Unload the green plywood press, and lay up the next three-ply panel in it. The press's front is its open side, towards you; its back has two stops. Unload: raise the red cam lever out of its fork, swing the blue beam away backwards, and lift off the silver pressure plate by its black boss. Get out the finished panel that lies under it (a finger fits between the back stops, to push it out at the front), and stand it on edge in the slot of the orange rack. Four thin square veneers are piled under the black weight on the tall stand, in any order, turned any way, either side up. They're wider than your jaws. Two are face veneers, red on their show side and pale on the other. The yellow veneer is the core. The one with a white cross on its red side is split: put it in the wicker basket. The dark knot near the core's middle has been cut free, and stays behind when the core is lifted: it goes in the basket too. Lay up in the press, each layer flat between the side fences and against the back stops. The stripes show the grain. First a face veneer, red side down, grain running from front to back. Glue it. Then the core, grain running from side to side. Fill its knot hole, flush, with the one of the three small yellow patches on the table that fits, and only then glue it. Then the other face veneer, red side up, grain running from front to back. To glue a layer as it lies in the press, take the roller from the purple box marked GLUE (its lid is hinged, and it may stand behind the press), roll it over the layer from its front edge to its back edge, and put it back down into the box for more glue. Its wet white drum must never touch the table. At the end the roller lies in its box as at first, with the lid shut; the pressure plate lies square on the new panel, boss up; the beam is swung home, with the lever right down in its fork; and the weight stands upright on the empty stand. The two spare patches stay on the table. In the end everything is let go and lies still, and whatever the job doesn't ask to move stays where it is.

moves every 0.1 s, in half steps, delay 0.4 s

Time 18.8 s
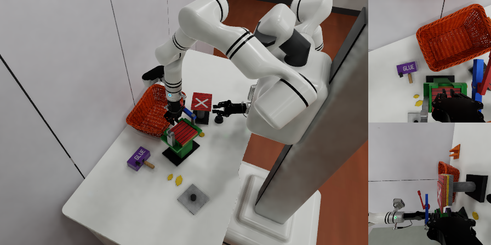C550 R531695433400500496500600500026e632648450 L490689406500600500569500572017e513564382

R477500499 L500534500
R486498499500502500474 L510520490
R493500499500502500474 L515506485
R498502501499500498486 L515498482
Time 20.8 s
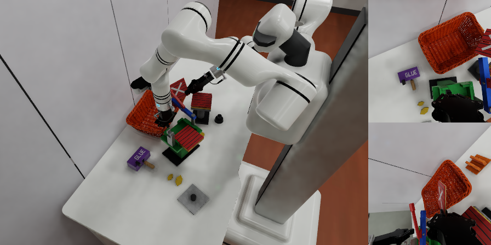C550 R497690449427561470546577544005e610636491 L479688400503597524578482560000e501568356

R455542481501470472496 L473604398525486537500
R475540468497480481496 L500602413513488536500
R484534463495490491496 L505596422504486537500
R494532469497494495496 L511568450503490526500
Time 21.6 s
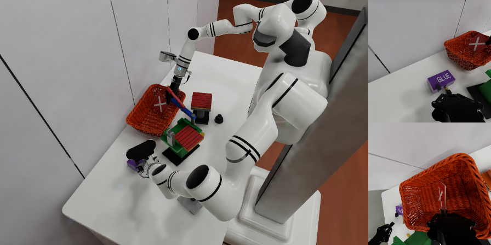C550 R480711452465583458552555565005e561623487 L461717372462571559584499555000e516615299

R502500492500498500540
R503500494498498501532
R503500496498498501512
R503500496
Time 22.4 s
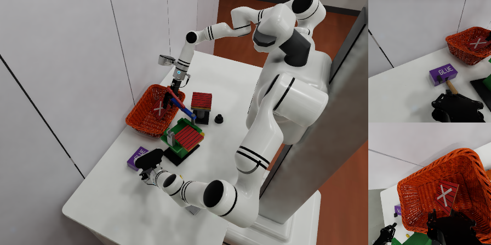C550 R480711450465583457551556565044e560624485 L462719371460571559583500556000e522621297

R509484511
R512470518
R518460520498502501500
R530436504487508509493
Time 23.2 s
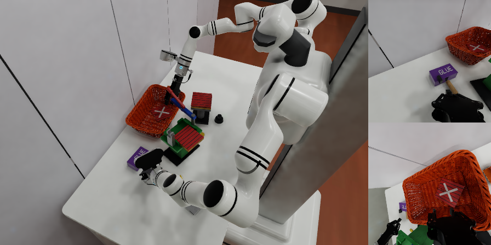C550 R485698448460577451550563559041e572624494 L462719371460571559583500556000e522621297

R586480436472516520500
R587498422470514521500
R581510419471514523500
R579524415469514522500
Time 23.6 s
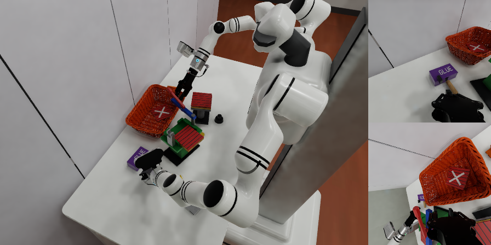C550 R497687440446563444546578542038e594630499 L462719371460571559583500556000e522621297

R572526415468514525500
R563532411466516526500
R553528402467516527500
R518514412473520529500
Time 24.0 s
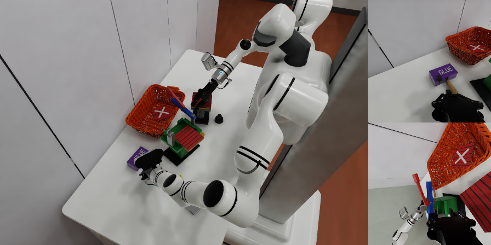C550 R514688423433540437531592525038e620641482 L462719371460571559583500556000e522621297

R490506423480522529500
R473496451486518524500
R469492469490512515500
R477494492496506509500
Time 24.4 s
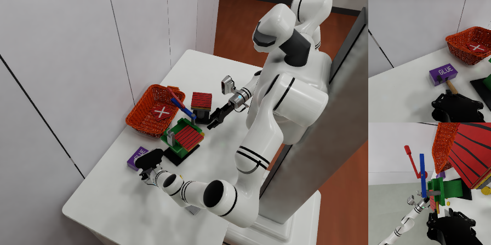C550 R526696404422514439513599507038e630649453 L462719371460571559583500556000e522621297

R492498498
hold
hold
hold
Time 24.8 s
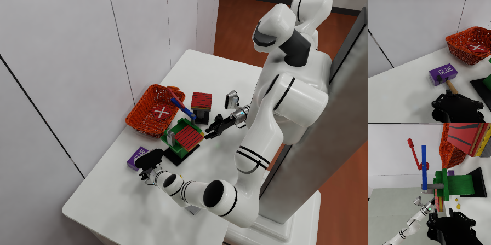C550 R521696397416501446501600500038e623652442 L462719371460571559583500556000e522621297

hold
R486498492 L495508503
R474498482500502500500 L488516507
R471500481 L484522516
R473504485 L480526522
R477502488 L475522525
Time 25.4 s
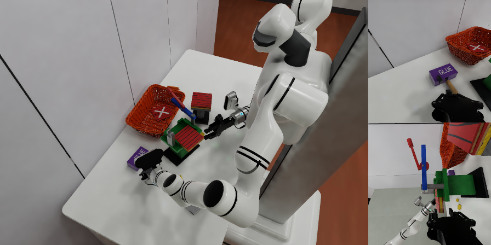C550 R520695396416500446500600500038e621653443 L461720370460571558583500556000e522622298

R483502489 L471514530
R490502494502500499469 L481486524
R496504497502500499469 L494464515
R500502500500500500481 L489458506
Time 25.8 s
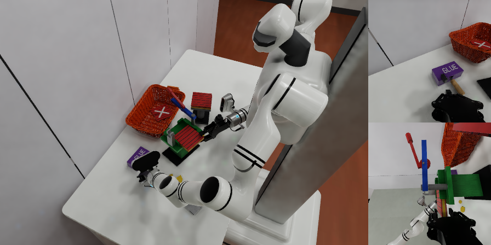C550 R515695393415500447500600500038e618654445 L457725372460571558583501556000e520625302

R502502499500500500493e495502516 L477460504
R510490492500500500493e512498514 L470464516
R517484489500500500493 L465468519
R539472483505494504490 L464474522
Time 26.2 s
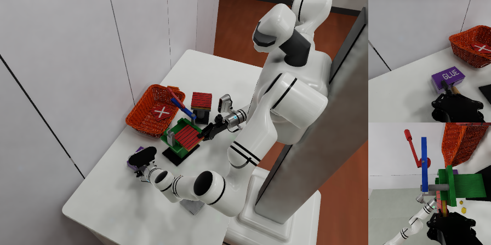C550 R513695392415500447500600500015e617654446 L455721375461571558583500556000e516623305

R557464482511488508490 L462478523
R573466521527472519490 L466484526
R585470554538460532490 L466488526
R566474594542462531490 L474494523
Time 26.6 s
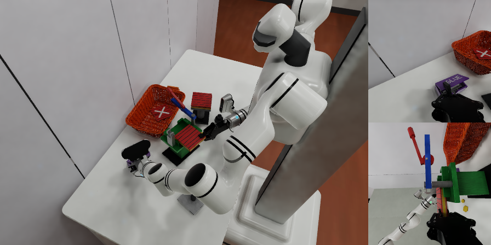C550 R518689389417499444497600502015e621653453 L448715379460571558583500556000e510618307

R548470611541468528490 L481498520
R521472625542476518490 L497492506
R508474626541482507490e501434600 L507484496
R492476630543488499490e499424590 L508482486
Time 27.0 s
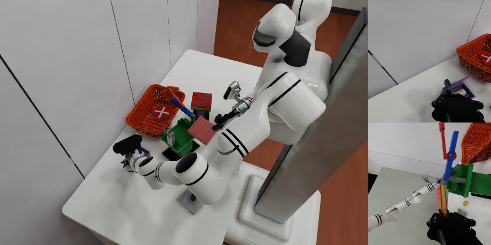C550 R531683398431499428477595521015e626647468 L442714382460571558583501556000e507616311

R487480626545490495490 L507484480
R478480626549494489490 L504490486
R470482631550500484490 L501496493
R463486628556502478490
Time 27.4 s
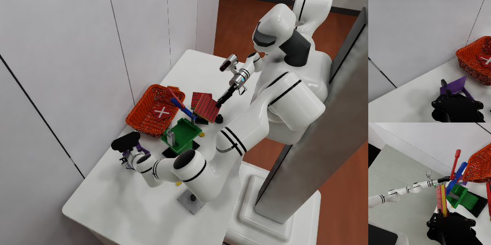C550 R532677425441517421467584543015e625633491 L442711382461571559583501555000e506615311

R457490629562506475490e442360557
R447498623562510472490e418364538
R440510618563514470490
R426522602559514470490
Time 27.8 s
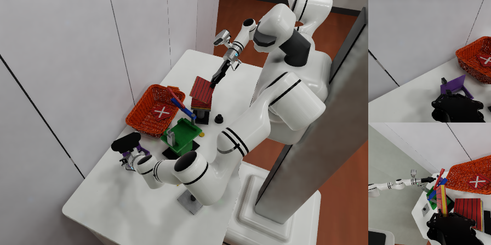C550 R526674450446551433478568570015e619611507 L443710381460571559583501555000e507613309

R409528591554514474490
R402546570545512478490
R403562551536512478490e350542452
R420568533525512479490e371560444
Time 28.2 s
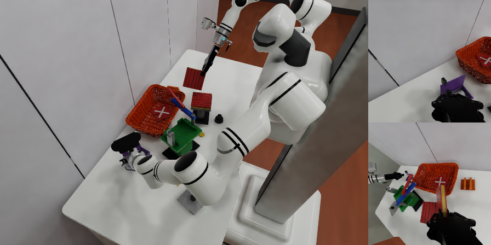C550 R516679475458585468503536593015e599590512 L443710381460571559583500556000e507613309

R436570517519510480490
R461552508512506484490
R475532496506502490490
R490516494
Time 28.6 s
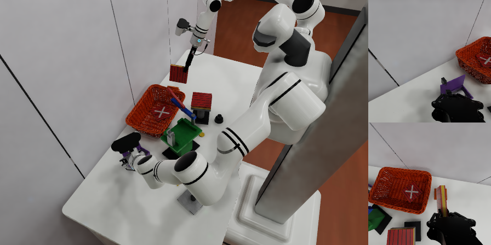C550 R496692493472596501521505598015e570591504 L443710381460571559583500556000e507613309

R501508493
R504502495
R504500498
hold
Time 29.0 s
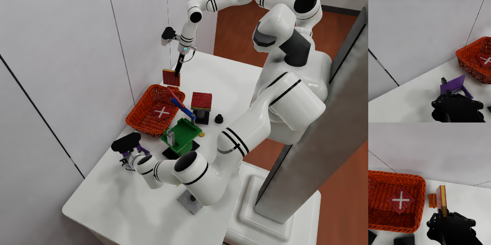C550 R491698494478597506525499597015e559596497 L443710381460571559583500556000e507613309

R504502498
hold
hold
hold
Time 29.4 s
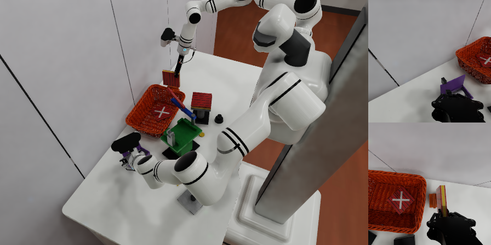C550 R491698493478597506524500597015e558597496 L443710381460571559583500556000e507613309

hold
hold
R500510500
R502520499
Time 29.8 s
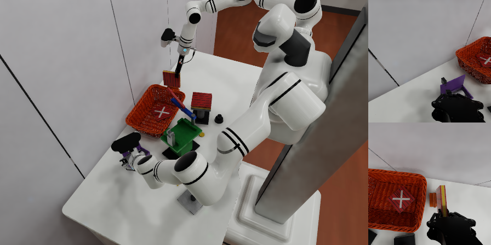C550 R491698493479597506524500597015e558597496 L443710381460571559583500556000e507613309

R504532498
R504538498
R504542498
R503542496
R504530498
